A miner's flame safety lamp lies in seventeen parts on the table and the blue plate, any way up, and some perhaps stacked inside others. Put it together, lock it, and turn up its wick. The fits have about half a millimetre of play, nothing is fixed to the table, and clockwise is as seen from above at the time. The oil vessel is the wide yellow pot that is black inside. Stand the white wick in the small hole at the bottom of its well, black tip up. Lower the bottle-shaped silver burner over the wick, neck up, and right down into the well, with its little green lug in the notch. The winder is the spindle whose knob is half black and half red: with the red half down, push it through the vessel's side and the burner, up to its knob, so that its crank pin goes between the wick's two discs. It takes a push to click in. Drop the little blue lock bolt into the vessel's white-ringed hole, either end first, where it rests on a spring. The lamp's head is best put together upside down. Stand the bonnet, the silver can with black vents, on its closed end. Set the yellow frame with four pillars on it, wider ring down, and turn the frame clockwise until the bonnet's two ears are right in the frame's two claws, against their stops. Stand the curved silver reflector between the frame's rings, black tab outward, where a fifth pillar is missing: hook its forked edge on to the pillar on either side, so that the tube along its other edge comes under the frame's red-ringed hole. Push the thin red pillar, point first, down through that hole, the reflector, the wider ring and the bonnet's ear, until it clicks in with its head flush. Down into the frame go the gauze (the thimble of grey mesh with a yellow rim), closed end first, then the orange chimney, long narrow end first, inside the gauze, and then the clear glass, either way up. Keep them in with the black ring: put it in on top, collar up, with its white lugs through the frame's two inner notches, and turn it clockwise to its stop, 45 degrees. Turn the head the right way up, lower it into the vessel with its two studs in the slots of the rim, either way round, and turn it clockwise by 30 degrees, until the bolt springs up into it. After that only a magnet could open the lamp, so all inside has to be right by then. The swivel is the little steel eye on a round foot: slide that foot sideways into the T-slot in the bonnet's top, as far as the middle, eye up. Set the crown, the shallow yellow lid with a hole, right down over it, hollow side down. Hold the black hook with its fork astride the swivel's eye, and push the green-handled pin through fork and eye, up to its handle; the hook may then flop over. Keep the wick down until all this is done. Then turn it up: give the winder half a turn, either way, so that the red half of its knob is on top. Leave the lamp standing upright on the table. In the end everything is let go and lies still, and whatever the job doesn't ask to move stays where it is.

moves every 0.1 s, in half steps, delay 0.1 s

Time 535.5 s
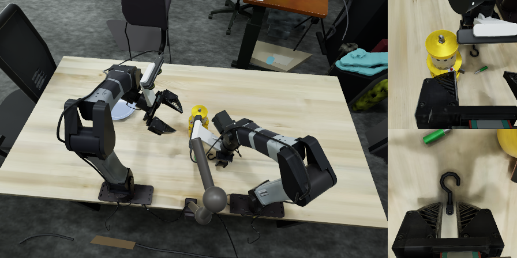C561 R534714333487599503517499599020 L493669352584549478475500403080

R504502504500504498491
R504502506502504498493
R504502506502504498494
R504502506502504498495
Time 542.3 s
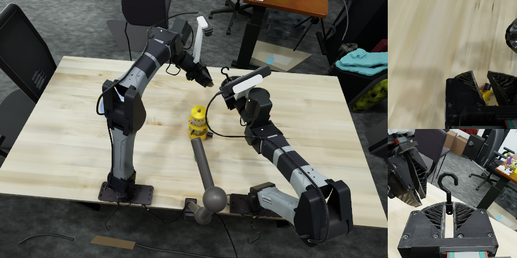C561 R537647386473511596590467529011 L525657390574567499517479404025

R503552520507510510500
R502556506500506504500
R500548498
R496554498
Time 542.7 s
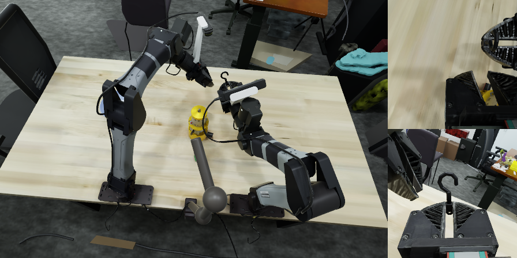C561 R538658389478505597593472523011 L525657390574567499517479404025

R496552498
R496540498
R494522500
R494520500
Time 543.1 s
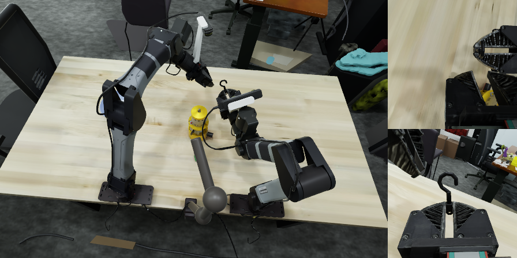C561 R538668389479506597594473522011 L525657390575567498517479404025

R494520500
R494510500
R494504500
R494502500506498498500
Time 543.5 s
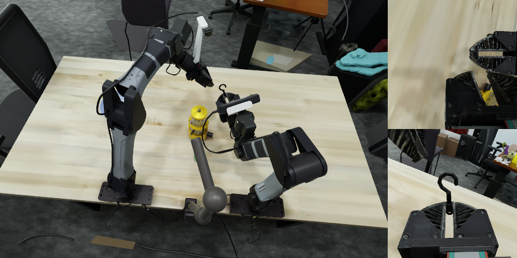C561 R538674389479507597594473522011 L525657390575567498517479404025

R494500500506498498500
R494504500
R494500500
R492494503
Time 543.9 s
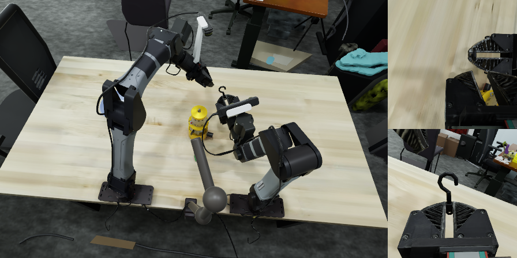C561 R538677389479506597594473522011 L525657390575567498517479404025

R492488503
R494482502506498498500
R494480500506498498500
R492480501506498498500
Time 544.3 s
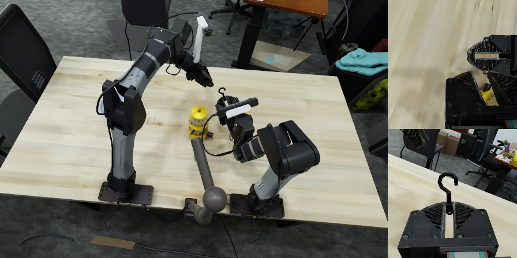C561 R538678389479507597594473522011 L525657390575567498517479404025

R492480501506498498500
R494480502506498498500
R496480502506498498500
R496480502506500500500
R498482502
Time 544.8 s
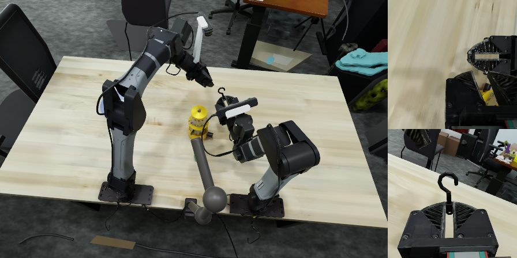C561 R538678389478507597593472523011 L525657390575567498517479404025

R498486502
R500488504
R500490504
R500492504
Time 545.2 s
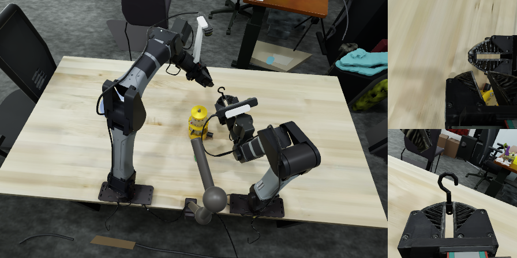C561 R537677389478506597593472523011 L525657390575567498517479404025

R500494502
hold
hold
hold
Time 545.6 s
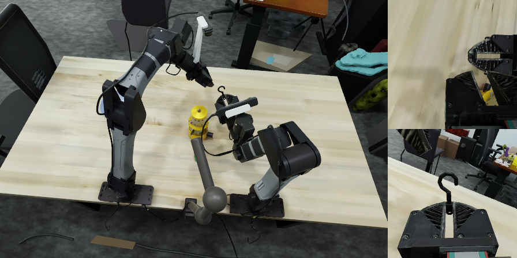C561 R538676389478505597593472522011 L525657390575567498517479404025

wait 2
L516510497498502496500
L528520496496502494500
L529526492492502495500
L525532488488502499500
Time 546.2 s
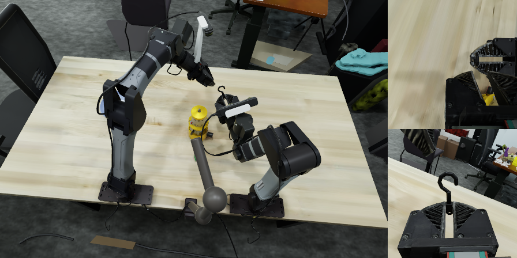C561 R537676389478505597593472522011 L527657391576565499515481403025

L522534494490500503500
L518538499492498505500
L516542501492498505500
L514546499490496507500
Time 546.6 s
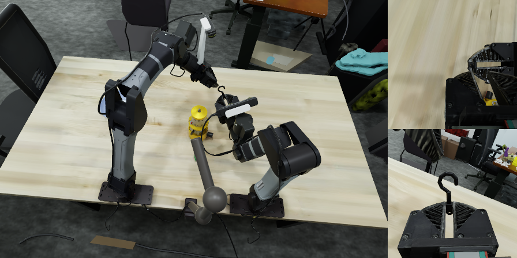C561 R537676389478505597593472522011 L530658390577563498514480403025

L514546501490496507500
L514546501490496507500
L516546501492498507500
L510546501491496509500
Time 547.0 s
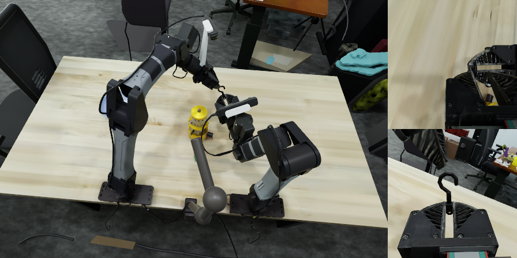C561 R537676389478505597593472522011 L532659390578563498514480403025

L506544502491496509500
L502544504491496509500
L502544504493496509500
L502544504493498509500
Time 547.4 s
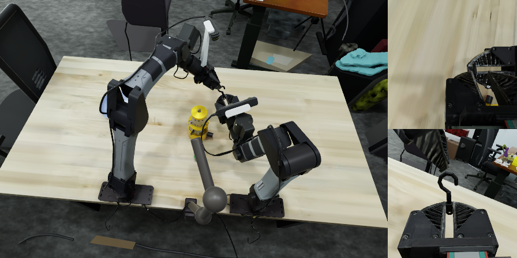C561 R537676389478505597593472522011 L533660390578563498514480403025

L502542502491498509500
L502536502492498507500
L500526502494498504500
L500514500
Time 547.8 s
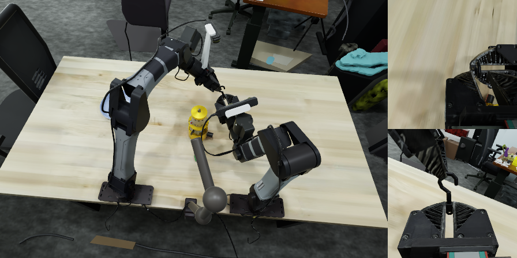C561 R537676389478505597593472522011 L533664390576565497515478404025

hold
hold
L500502500500500500495
L500502500500500500495
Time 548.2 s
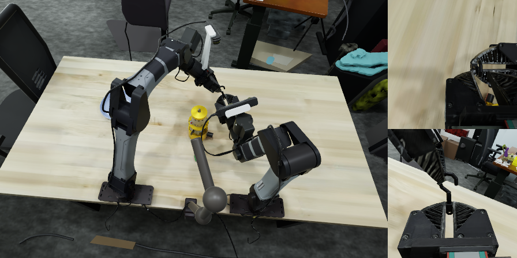C561 R537676389478505597593472522011 L533665390576565497516477404024

L500500502500500500490
L502498502500500500490
L502498502500500500492
L500494502502500500494
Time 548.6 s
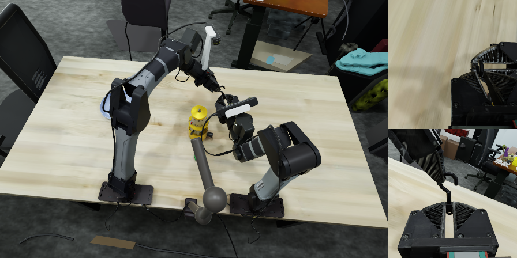C561 R537676389478505597593472522011 L533666390575566497516476404012

L500492500502500498495
L500492502502500500495
L500492502502500500495
L500492502
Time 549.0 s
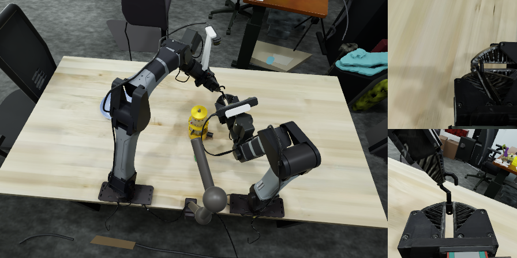C561 R538676389478505598593472522011 L533666390575566496516476404006

L500492502502500498505
L500492502
L500492502
L500492502
L500492502
L500492502
L500492502
L500494500
L500494500
L500494500
L500494500
L500494500
L500494500
L500494500
L502494500
L502494498
L502494498
R500502500500500498518 L500494500
R500502500500500500518 L500494500
R500502500500500500511 L500496498
hold
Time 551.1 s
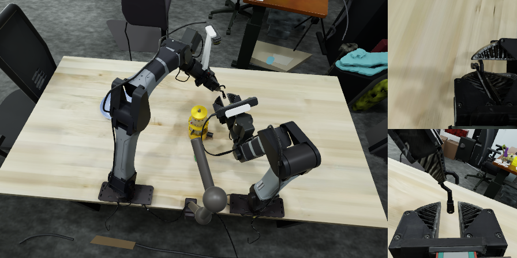C561 R538676389478505598593472522028 L533665390576565497516477404006

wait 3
R500504500
R500504500
R500504500
R500504500
hold
hold
R500504500
hold
hold
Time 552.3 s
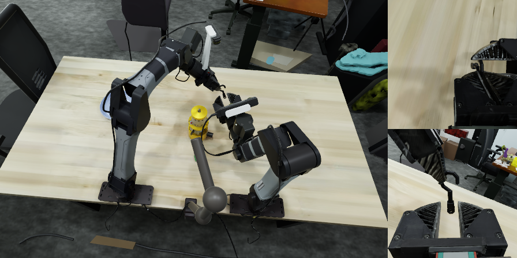C561 R538675389478504598593472522028 L533665390576565497516477404006

L500504498
L500504498
L500504498
hold
hold
L498504500
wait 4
R500486498504500500500
R502470496508500501500
R508472471508500501500
R514472443508500501500
R518482418504500502500
R519490410
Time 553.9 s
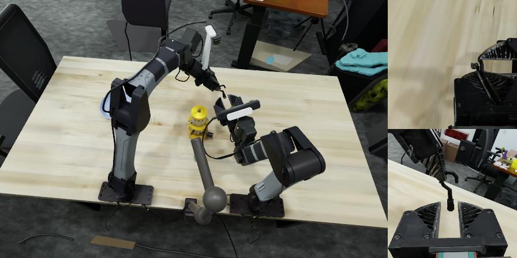C561 R538673384477502597593472522028 L533665390576565497516477404006

R519498426
R503510432492504503500
R487524431482506505500
R492514440487508509500
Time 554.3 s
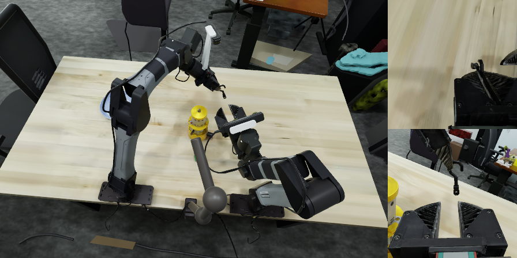C561 R537675371475506597592472526028 L533665390576565497516477404006

R498508444489512513500
R498524440483514513500
R503518454489514511500
R501498460491518517500
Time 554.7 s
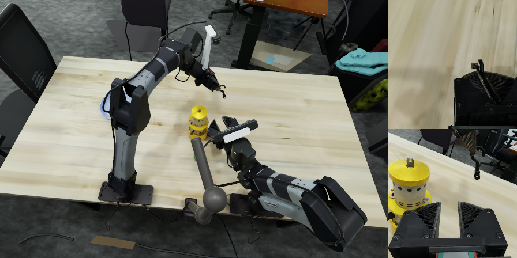C561 R530678360472515595592477530028 L533665390576565497516477404006

R493494456487518519500
R482492445486516521500
R484482447486520527500
R497484462490522525500
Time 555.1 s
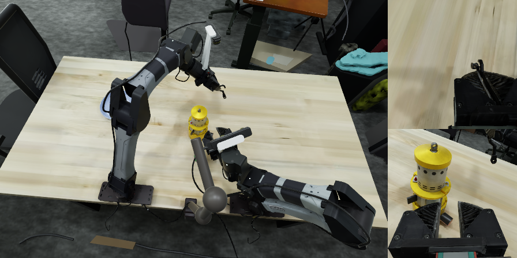C561 R524683350472526592592481533028 L533665390576565497516477404006

R499494466490524523500
R493504460487522517500
R489506463487518515500
R485504459488520521500
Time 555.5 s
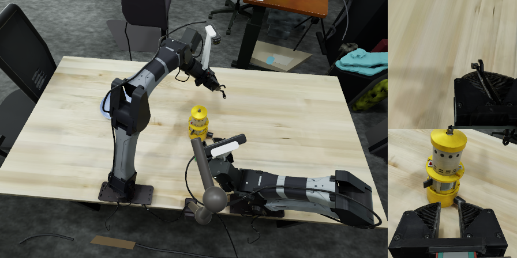C561 R521686341475535590593484532028 L533665390576565497516477404006

R481498455488520525500
R472496448486518531500
R468498446486520533500
R464502445483520535500
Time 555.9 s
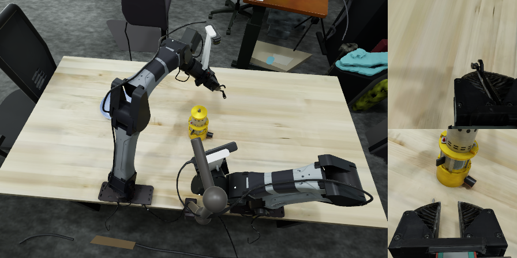C561 R517692331478545586593484532028 L533665390576565497516477404006

R462508443481518536500
R469506454483518535500
R500500500500500500500
R500500500500500500500
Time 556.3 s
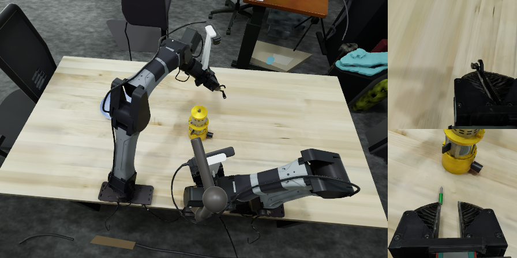C561 R515694325482551584596489527028 L533665390576565497516477404006

R504496504504494496500
R505492508
R509494507
R513498507504500496500
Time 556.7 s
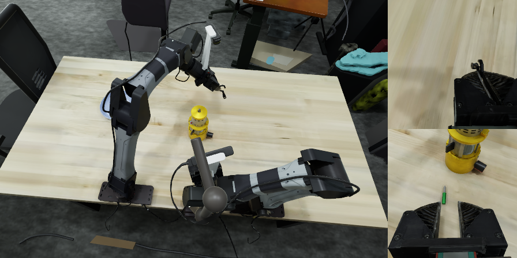C561 R514694325480552583595490529028 L533665390576565497516477404006

R513498507
R513498507
R507510520504504502500
R498522532502506506500
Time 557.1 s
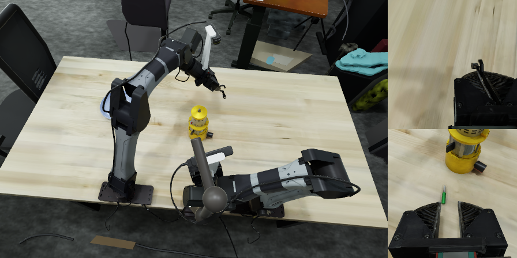C561 R513694325479552583595490530028 L533665390576565497516477404006

R501530538502508502500
R505536534502506494500
R506536526499502492500
R507526518499502492500
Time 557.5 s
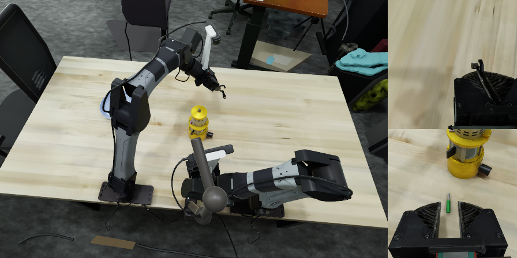C561 R511697330479549584597498526028 L533665390576565497516477404006

R507522514499500492500
R505520514500502496500
R505522516
R507522516498504496500
